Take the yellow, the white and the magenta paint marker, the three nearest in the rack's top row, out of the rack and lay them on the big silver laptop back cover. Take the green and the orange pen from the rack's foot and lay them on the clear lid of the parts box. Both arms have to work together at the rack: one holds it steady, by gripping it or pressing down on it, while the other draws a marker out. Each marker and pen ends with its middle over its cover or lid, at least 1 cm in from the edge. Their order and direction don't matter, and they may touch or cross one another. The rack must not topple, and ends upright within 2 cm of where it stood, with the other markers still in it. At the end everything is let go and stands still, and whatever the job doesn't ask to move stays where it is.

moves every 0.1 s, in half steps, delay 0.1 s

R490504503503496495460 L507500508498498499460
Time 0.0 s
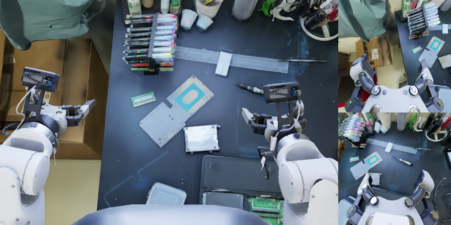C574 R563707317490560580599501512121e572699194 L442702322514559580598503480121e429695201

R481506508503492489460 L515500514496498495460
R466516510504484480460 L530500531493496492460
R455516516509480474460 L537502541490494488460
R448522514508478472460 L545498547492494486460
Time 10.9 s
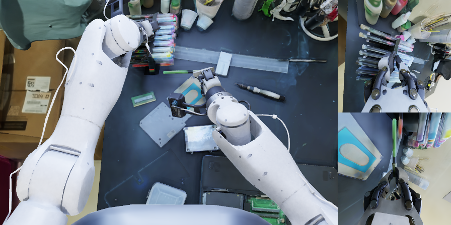C574 R528737349477561576483421558007e585686236 L493722377532576556586452516000e453662266

R504480443478502504494 L496502501
R494488437485498507494 L498498501
R490498430487496506494
R490500432489496503494
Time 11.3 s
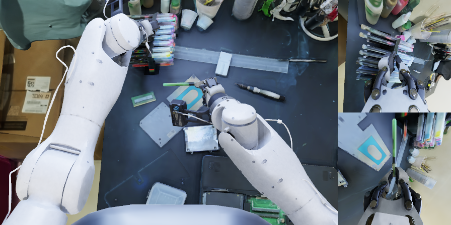C574 R527734337474570567485429569007e588687231 L492722377532577556586452517000e453661267

R488500431489496503494
R488498431487498506494e527498473
R488498431487498506494e531494478
R490498432489496503494 Le489498503
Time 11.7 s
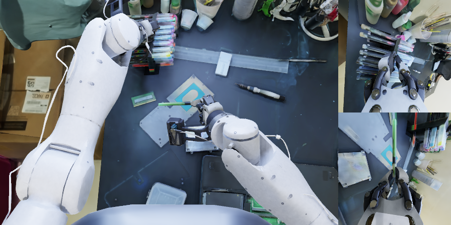C574 R523733323470574560487435575007e592688225 L492722377532577556586452517000e453661267

R487500429489494503494 Le489498503
R488500431489496503494 L493498504
R488500431487496504494e528488483 L497498503
R486498431487496506494e532484488
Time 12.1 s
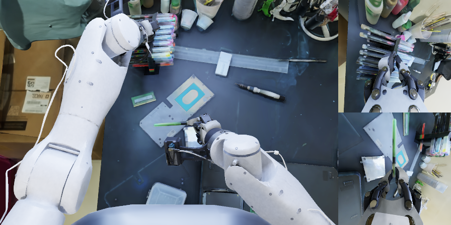C574 R519733308465579551487442580007e596688220 L492722377531577556586453517000e452661267

R491498434490494503494
R488500431489496503494
R486502427487496504494
R485498429487496504494e526484490
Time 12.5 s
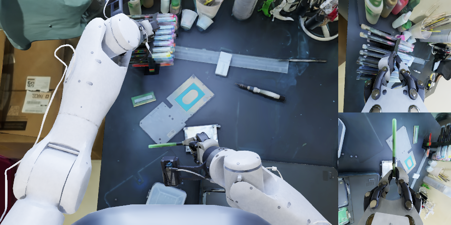C574 R516733294461581543485448584007e600686216 L492722377532577556586452517000e452661267

R488498431489496503494e530480495
R490498432490494503494
R488500431489494503494
R487500429487496504494
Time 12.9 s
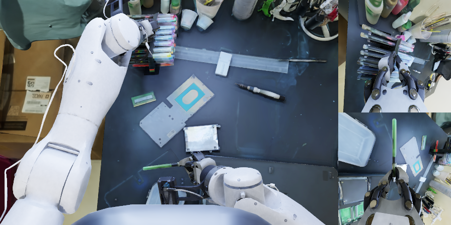C574 R514732281457583535484455588007e604684213 L492722377532577556586452517000e452661267

R485500427487496504494
R485500427487496504494e517488489
R486504433487496504494e518488490
R492508446490496503494
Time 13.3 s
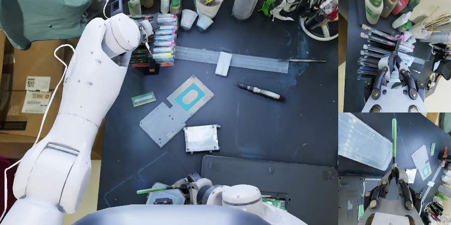C574 R510732267454585526483463591007e606683210 L492722377532577556586452517000e452661267

R493508456492498502494
R496518472
R500524487
R502526493
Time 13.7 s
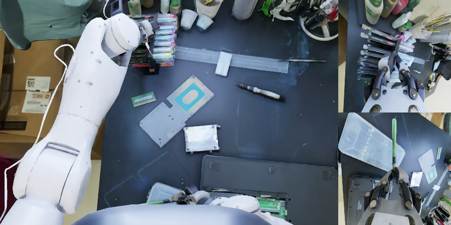C574 R509735261452585523483465592007e607683208 L492722377532577556586452517000e452661267

R502522493
R501518496
R501512496
R501512498
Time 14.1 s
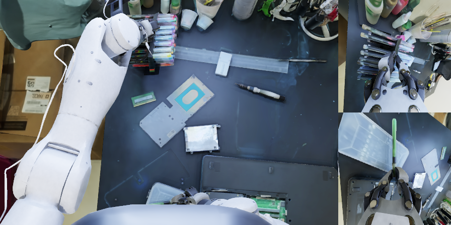C574 R509738260453585523483466592007e607683207 L492722377532577556586452517000e452661267

R499514498
R502516499
R499510498e504496505
R499504498
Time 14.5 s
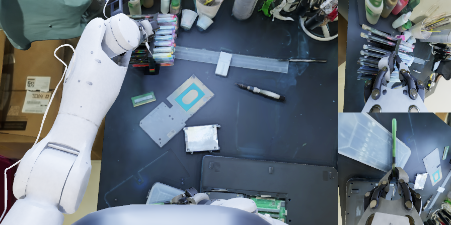C574 R509740260452585523483466592007e607683207 L492722377532577556586452517000e452661267

hold
R504502501
hold
hold
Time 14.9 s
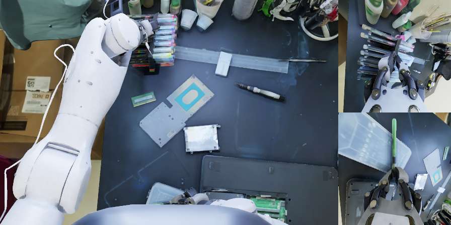C574 R509740260452585523483466592007e607682208 L492722377532577556586452517000e452661267

hold
hold
R500500500500498500514
R500498500500498500511
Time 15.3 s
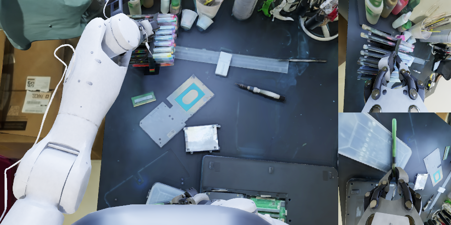C574 R509741260452585522483466592009e607682208 L492722377532577556586452517000e452661267

R500486500500500500513
R499476498498500501506
R497454511504500501500
R497438524508500500500
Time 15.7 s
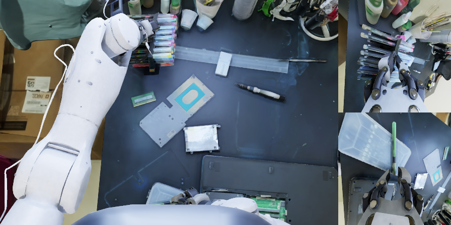C574 R509736260453585522483466593022e607682209 L492722377532577556586452517000e452661267

R493452546516500497500
R488472566522500498500
R488490570522502498500
R487496569522502498500
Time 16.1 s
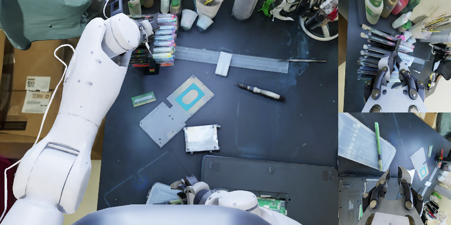C574 R509730272455583534483455587022e605683213 L492722377532577556586452517000e452661267

R487500567522502498500
R487500567522500498500
R488500566522500496500
R489500568522502496500
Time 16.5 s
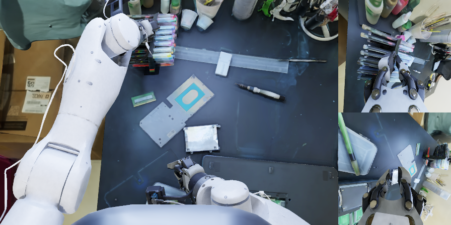C574 R507731286458577548482442579022e601685217 L492722377532577556586452517000e452661267

R487500569522502498500
R487500569522502498500
R487500569522502496500
R487500567522500496500
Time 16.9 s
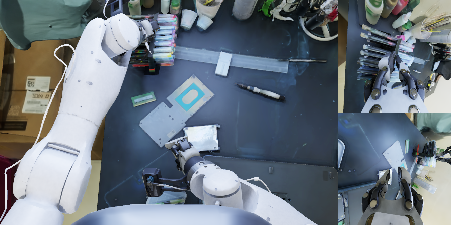C574 R506731300462570561482430569022e597686222 L492722377532577556586452517000e452661267

R487500567522500496500
R487500569522502496500
R485500569522502498500
R487500567522500498500
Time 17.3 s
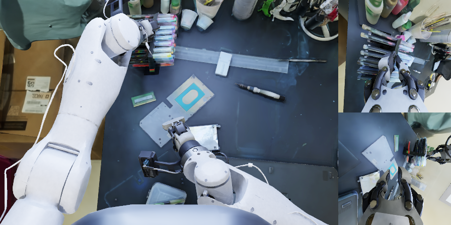C574 R504732314464560572481420557022e592687228 L492722377532577556586452517000e452661267

R488502566522500496500
R487500569522502496500
R485500569522502496500
R485500567522500496500
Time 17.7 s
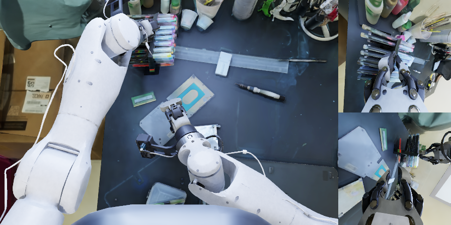C574 R502732330467547582479412542022e586687234 L492722377532577556586452517000e452661267

R488506566520500496500
R490510566517502495500
R492518565513502496500
R490520557510500497500
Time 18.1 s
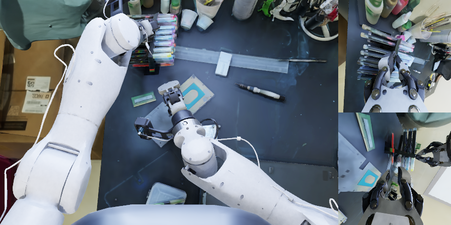C574 R502735342469538587477408533022e579687239 L492722377532577556586452517000e452661267

R494514537506500498500
R493514527
R495518525
R497516524
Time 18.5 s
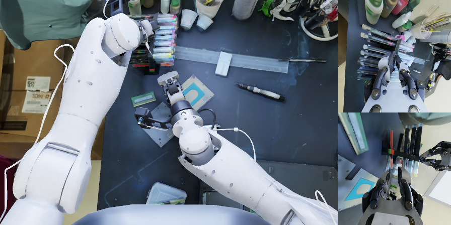C574 R502739349470537588477408530022e573686242 L492722377532577556586452517000e452661267

R495512518502500499500
R494508514
R492506509
R494504508
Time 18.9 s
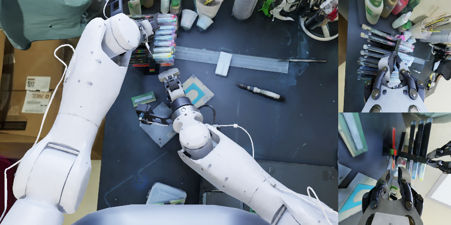C574 R503741352470536588477408530022e570686244 L492722377532577556586452517000e452661267

R495504510
R495506510
R493506511
R494504508
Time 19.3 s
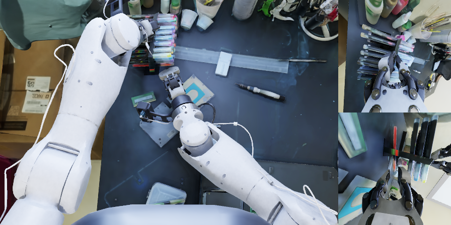C574 R503743354470536588477407530022e568685245 L492722377532577556586452517000e452661267

R493500504
R494498500
R492496500
R494496500
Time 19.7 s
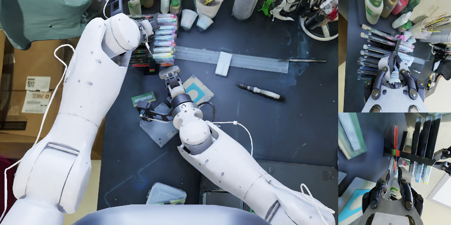C574 R503743354470536588477407530022e567685245 L492722377532577556586452517000e452661267

R494496500
R494498500
R496498499
hold
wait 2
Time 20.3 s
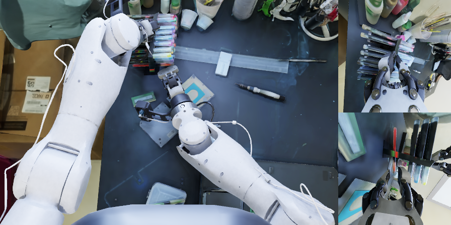C574 R502743354470536588477407530022e566685246 L492722377532577556586452517000e452661267

hold
R503504510501498502500
R505508517
R509508516501502502500
R502504514
R500504515
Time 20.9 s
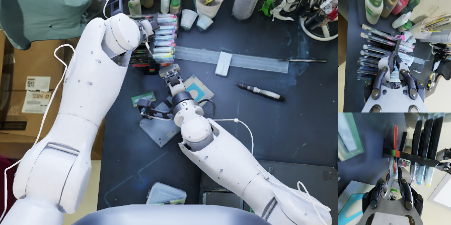C574 R502745357469535588477407529022e565684247 L492722377532577556586452517000e452661267

R503502516
R503500511
R503500511
R502502514
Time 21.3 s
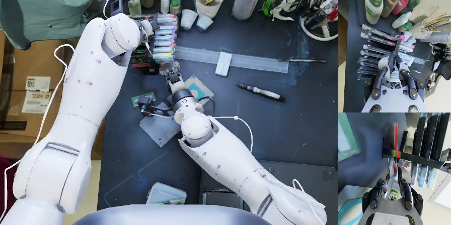C574 R503745359469535588477407529022e562683248 L492722377532577556586452517000e452661267

R502500512
R500498508501500502479
R501498504501500502479
R503500503501502502489
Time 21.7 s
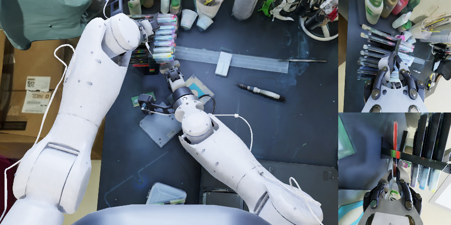C574 R503745360468535588478407529007e560683249 L492722377532577556586452517000e452661267

R502500501501502502494
R502500501500502500494
R502500501500502500494
hold
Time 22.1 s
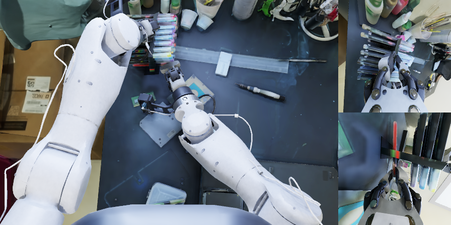C574 R503745360469534588478407529007e560683249 L492722377532577556586452517000e452661267

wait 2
L497506497
L494514495
R513498500 L496512495
R523494499 L496512495
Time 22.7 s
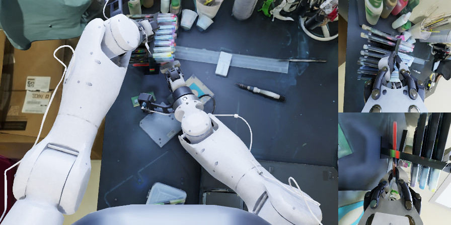C574 R503745360469534589479407529007e562683248 L492722377532576556586452516000e451662267

R546490499 L496512493
R558488497 L496512493
R570486498 L496512495
R572484495 L496512495
